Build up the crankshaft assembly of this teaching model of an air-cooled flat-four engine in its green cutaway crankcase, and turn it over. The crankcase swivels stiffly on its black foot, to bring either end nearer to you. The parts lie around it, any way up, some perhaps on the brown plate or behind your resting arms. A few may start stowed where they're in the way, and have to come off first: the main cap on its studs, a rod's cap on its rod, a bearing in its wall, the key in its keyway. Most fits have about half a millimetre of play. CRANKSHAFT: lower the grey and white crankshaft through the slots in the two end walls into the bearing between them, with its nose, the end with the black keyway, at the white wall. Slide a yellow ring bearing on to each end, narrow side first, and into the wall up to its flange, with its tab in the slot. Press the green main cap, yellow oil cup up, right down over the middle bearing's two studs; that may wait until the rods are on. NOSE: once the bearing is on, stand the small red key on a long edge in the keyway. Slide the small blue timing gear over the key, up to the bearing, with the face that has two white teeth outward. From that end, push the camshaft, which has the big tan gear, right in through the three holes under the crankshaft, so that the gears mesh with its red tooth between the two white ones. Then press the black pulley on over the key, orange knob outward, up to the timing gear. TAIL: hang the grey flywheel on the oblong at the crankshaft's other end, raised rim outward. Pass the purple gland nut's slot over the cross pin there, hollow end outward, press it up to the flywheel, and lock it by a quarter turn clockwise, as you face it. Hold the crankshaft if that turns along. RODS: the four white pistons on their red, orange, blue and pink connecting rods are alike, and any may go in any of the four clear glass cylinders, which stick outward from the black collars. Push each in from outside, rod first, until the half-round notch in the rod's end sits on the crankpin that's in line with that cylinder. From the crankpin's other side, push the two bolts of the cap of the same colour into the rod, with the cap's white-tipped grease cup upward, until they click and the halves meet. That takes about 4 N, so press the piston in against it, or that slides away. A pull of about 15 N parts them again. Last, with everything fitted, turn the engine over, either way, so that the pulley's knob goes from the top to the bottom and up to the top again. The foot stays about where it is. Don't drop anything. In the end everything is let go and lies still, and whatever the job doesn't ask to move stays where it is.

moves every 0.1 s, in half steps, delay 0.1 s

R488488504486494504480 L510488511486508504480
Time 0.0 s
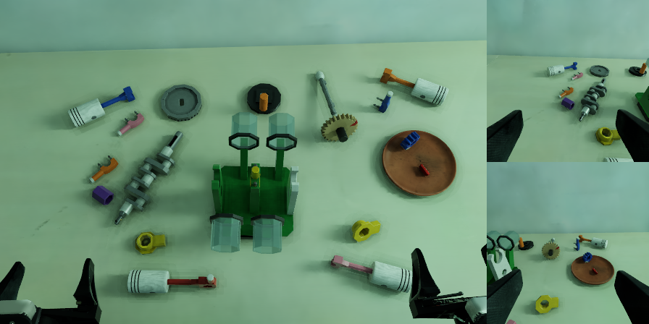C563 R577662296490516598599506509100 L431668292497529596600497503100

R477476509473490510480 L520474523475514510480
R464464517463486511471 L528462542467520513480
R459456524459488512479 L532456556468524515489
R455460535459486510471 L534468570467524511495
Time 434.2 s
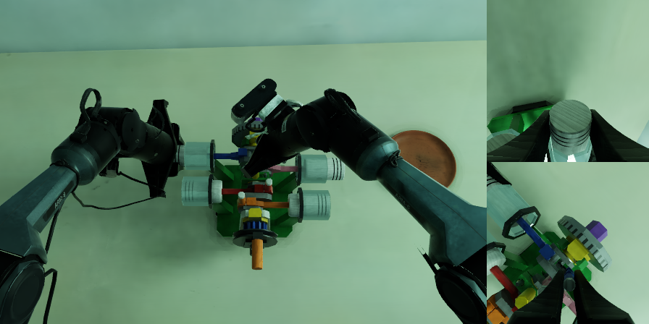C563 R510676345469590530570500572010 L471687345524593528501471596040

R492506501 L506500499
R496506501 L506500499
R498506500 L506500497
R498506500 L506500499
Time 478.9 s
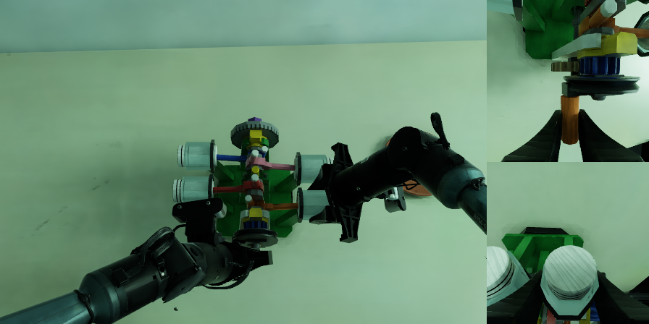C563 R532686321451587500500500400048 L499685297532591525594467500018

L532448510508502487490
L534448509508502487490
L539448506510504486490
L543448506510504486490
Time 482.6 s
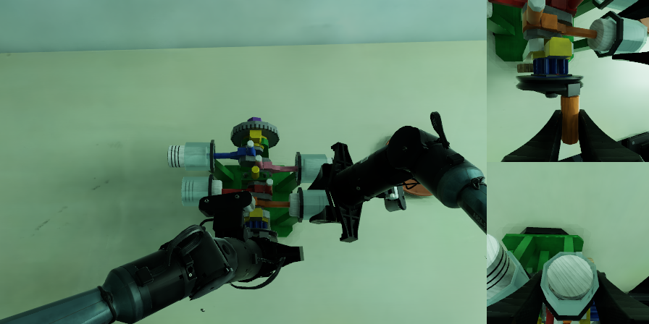C563 R532686321451587500500500400048 L510679297535590526593464499018

hold
R500500498 L500500500
R502498498 L502496500
R502498498500500498514 L500496500500500500514
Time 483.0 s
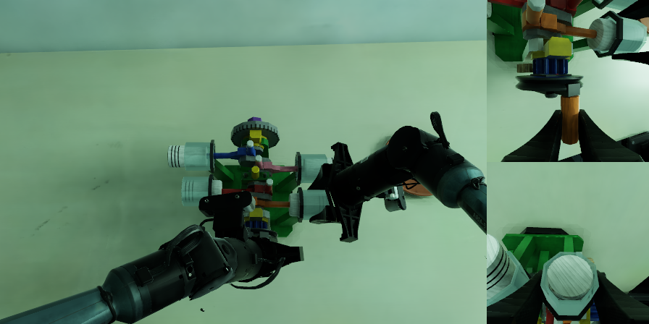C563 R532686321451587500500500400048 L510679297535590526593464498018

R502500498500500498514 L500496500500500500514
R502498498500500500511 L500496500500500500511
R508500499 L504494499
R510500499 L504492501
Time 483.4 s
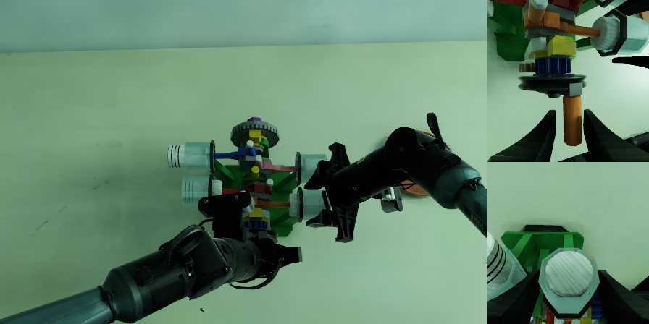C563 R530686321451587500498500400060 L509679297534591525594465498030

R510500499 L504492501
R516490500 L499482496
R520478499 L493472493
R530458498 L486452486
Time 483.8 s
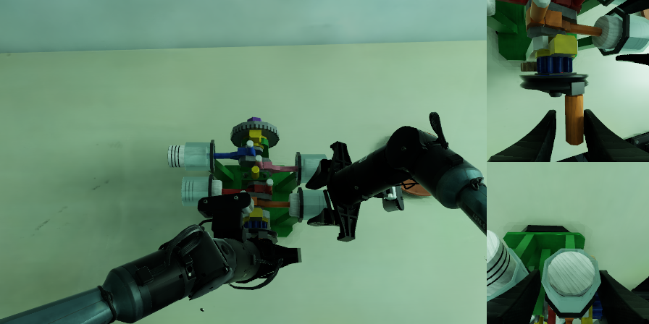C563 R531685322451587501499500400060 L508679297533591525594466498030

R536442497 L479430483
R538418497 L479404483
R537400493 L477384483
R525428492 L486414488
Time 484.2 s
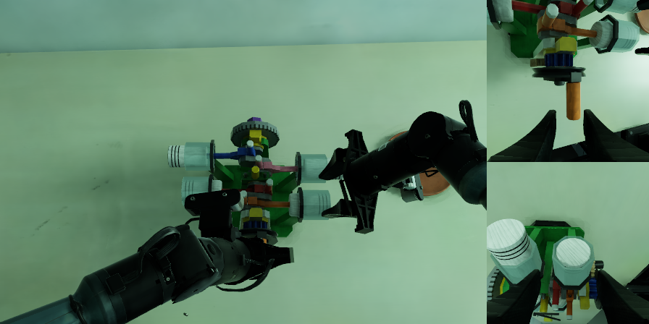C563 R536675322450587502500502400060 L505669295533591525594466499030

R515464492 L493452491
R509492493 L499482494
R507500495 L501488496
R506500497 L504486497
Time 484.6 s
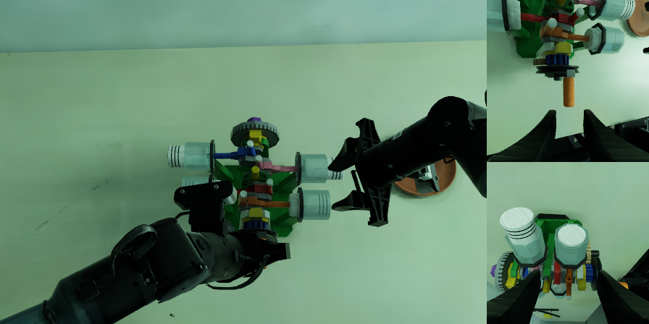C563 R538668322450587501500501400060 L503662294533591525594466499030

R504498497 L504486497
L504488499
L504492497
L502496498
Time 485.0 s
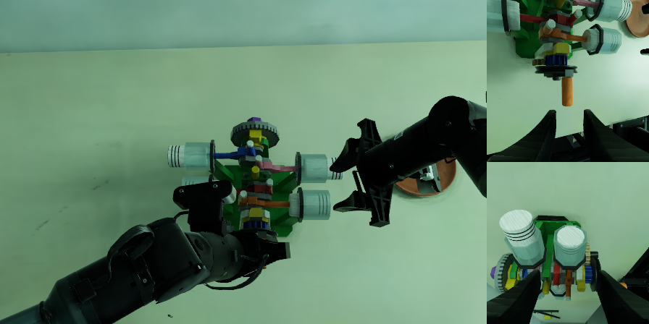C563 R539668322451587501500501400060 L503661294534591526594465499030

hold
hold
hold
hold
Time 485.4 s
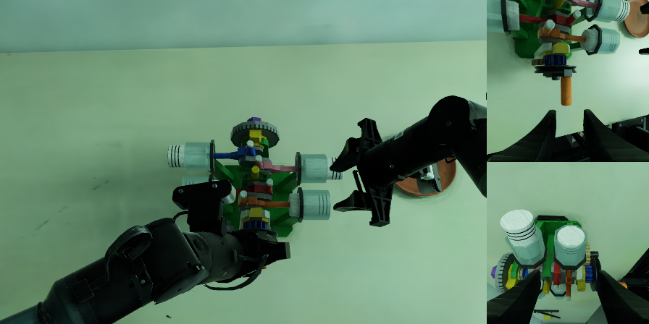C563 R539668322451587501500501400060 L503660294534590526594465499030

hold
hold
hold
hold
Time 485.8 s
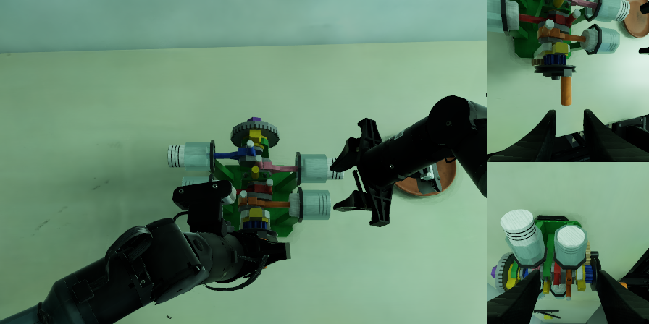C563 R539668322451587501500501400060 L503660293534590526594465499030

hold
hold
hold
hold
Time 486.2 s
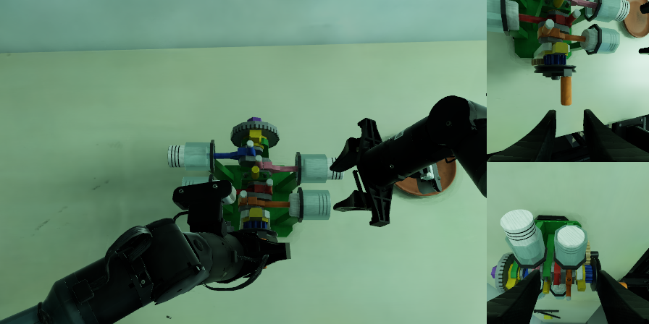C563 R539668322451587501500501400060 L503660293534590526594465499030

hold
hold
hold
hold
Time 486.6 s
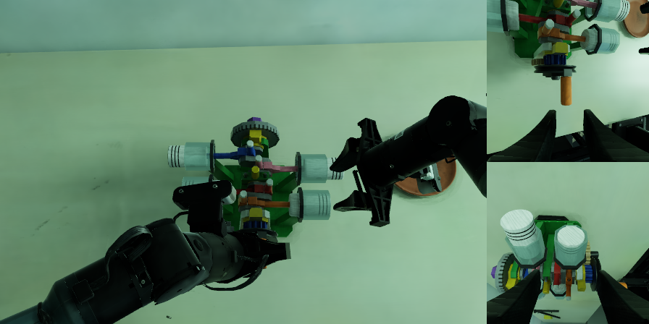C563 R539668322451587501500501400060 L503660293534590526594465499030

done
